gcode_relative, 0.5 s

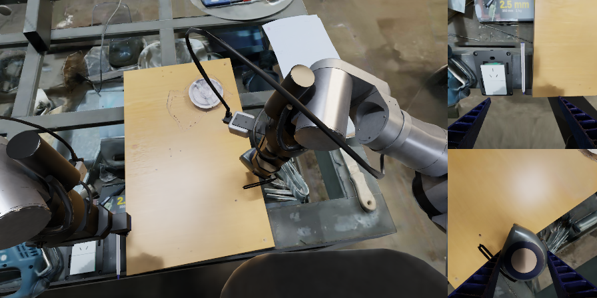R 393 -51 74, 14 27 -95, 89 -45 0, 64. L 229 289 101, 0 0 -100, 12 -99 0, 103. Camera 134 45 668, 44 -2 -90, -5 -100 0

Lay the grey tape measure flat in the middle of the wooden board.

T1 G91 G1 X56.0 Y119.6 Z-2.7 A0.1 B0.2 C-10.5 S22.7
T2 G91 G1 X0.0 Y0.0 Z0.0 A0.0 B0.0 C0.0 S103.4
